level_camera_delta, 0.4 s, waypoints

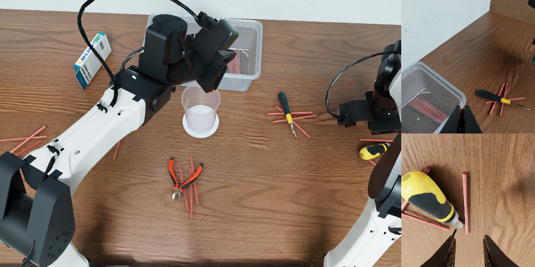R 442 778 365, 33 94 -2, 5 1 100, 24. L 62 592 437, 77 38 52, 56 -1 -83, 4. Camera 858, 0 91 40, 100 0 0

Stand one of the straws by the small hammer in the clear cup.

R497518499500500500488 L493520495500500499496
